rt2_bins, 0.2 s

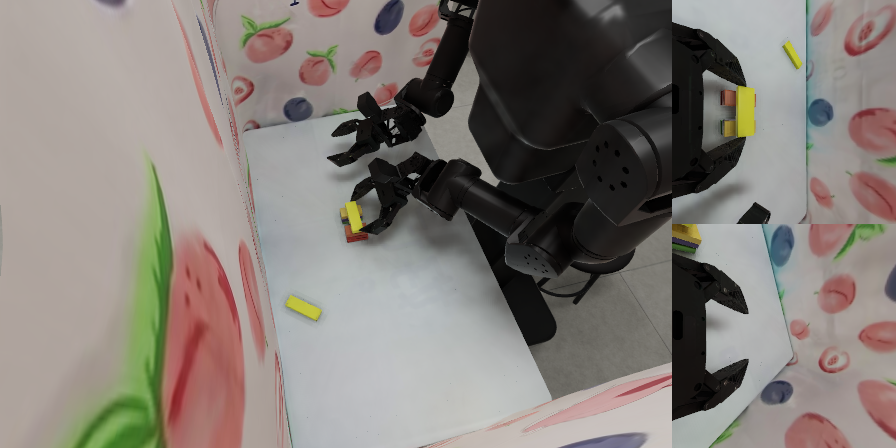R 246 -337 89, 78 -32 -53, -38 -93 0, 85. L 232 -105 58, 70 -2 -71, -3 -100 0, 91. Camera 400 387 972, -12 -47 -88, -97 24 0

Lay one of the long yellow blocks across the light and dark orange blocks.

0 128 128 128 128 128 128 25 127 127 122 128 128 128 49
